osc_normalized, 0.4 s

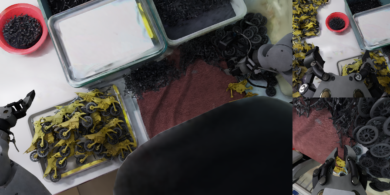R 304 -341 35, 17 36 -92, 34 -90 -28, 18. L 457 348 211, 80 -22 -56, -27 -96 -1, 121. Camera 194 29 944, 14 -6 -99, -37 -93 0

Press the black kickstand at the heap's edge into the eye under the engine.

[0.009, 0.016, -0.038, 0.000, 0.000, 0.000, 0.70, 0.000, 0.000, 0.000, 0.000, 0.000, 0.000, -1.00]
